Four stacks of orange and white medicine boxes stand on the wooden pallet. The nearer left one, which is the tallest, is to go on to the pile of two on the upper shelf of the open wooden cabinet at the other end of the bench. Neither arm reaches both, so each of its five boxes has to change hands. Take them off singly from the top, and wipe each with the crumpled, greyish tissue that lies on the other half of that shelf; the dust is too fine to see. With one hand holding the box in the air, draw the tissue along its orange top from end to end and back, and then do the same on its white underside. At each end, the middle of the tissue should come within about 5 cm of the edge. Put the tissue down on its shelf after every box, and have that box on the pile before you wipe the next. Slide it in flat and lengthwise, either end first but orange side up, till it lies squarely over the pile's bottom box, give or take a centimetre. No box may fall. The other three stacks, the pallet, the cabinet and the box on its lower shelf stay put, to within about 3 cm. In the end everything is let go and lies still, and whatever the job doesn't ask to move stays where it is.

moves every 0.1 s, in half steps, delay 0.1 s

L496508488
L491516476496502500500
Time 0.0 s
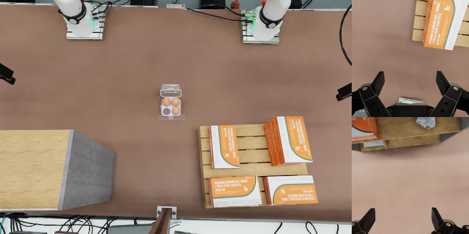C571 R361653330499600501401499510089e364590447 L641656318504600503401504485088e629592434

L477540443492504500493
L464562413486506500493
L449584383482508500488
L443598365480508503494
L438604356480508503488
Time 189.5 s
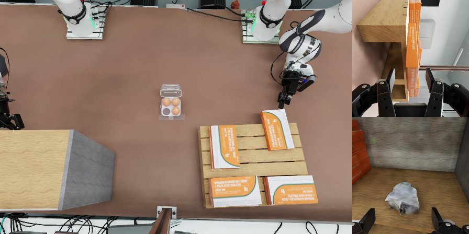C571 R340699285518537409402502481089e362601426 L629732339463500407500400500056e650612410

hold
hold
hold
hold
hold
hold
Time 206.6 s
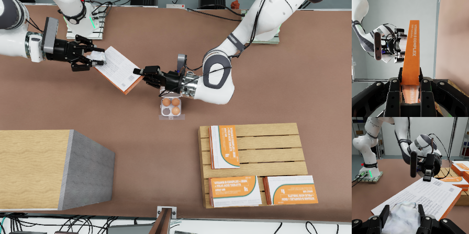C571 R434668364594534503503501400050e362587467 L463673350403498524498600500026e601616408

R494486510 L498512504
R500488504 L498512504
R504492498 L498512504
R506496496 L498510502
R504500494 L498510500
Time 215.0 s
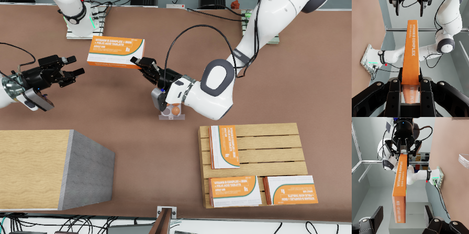C571 R419660352591502542498600498069e363603423 L464658353415503553497400502025e597623404

R490482510508496496500
R490482510506498496500
R492484510506498496500
R492488508506498498500
R496492506
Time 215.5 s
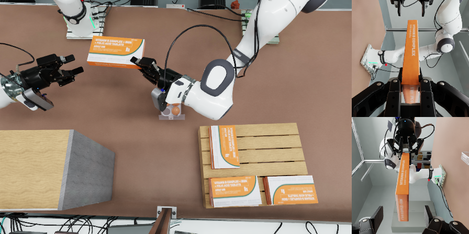C571 R418658352590501543499600499069e363603423 L464658353415503553497400502025e597623404

R500496504
hold
hold
hold
hold
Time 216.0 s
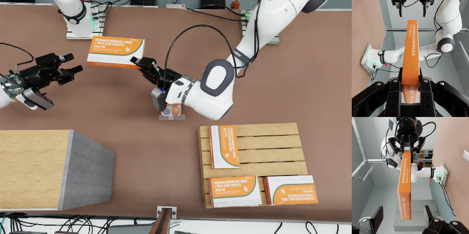C571 R418657353590500543500600501069e363603423 L464658353415503553497400502025e597623404

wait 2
R508500508
R516500514
R541500527500504502495
R565500540500504502495
R581500548500506502487
R589498552500506504492
R573498546500506504489
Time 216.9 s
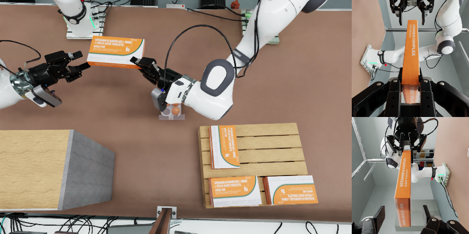C571 R426657356590499544501600502060e364601425 L464658353415503553497400502025e597623404

R555500537498506504500
R531500525498506502500
R514502514498506502500
R506502508498506502500
R506504504
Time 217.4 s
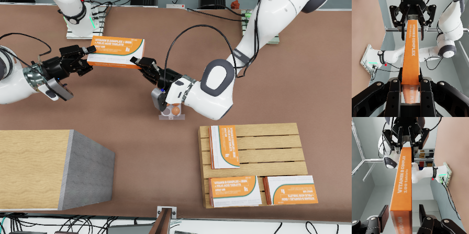C571 R434657361590499544500600502052e366598430 L464658353415503553497400502025e597623404

R506502504498506502460
R506502506498504502460
R504502506498504502460
R504500506498502502464
R504500504498502500474
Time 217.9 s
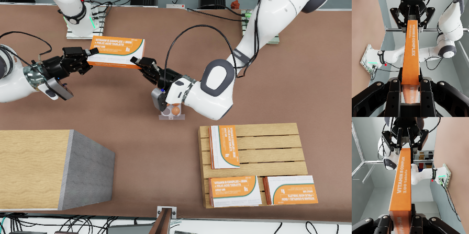C571 R434657361591500542499600502026e366597431 L464658353415503553498400501025e597623404

R502500502498500500475
R502502502498500500476
hold
hold
hold
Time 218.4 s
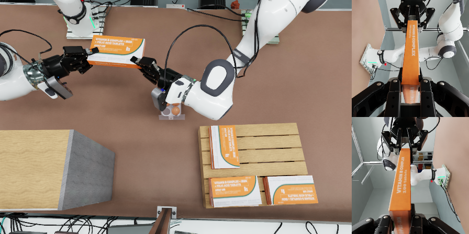C571 R434657362591500541499600502025e366597432 L464658353415503553498400501025e597623404

hold
L500500500500498500514
L500500500500498500512
L500500500500498500512
L500500500500500498507
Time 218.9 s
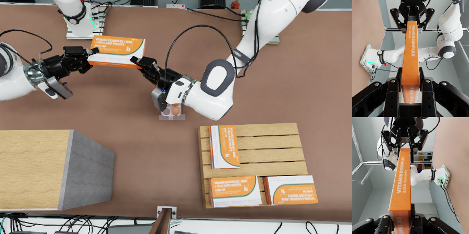C571 R435657362591501541499600501025e366597432 L464657352415502552498400501038e597623404

R496498498 L500502504
R492496496 L500502504
R492496496 L500504504
R492496496 L500504504
R494496496 L500504504
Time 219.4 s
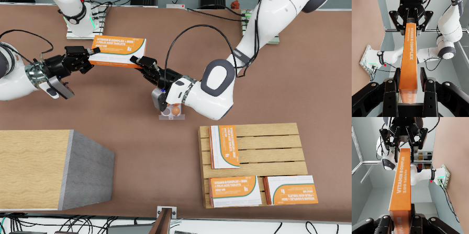C571 R435658362591501542499600501025e367597432 L464657352415503552498400501037e597623404

R496496498 L500504504
R498496498 L500502504
R498496500 L516502494500500498507
L530500485500500498507
L573500462500498498525
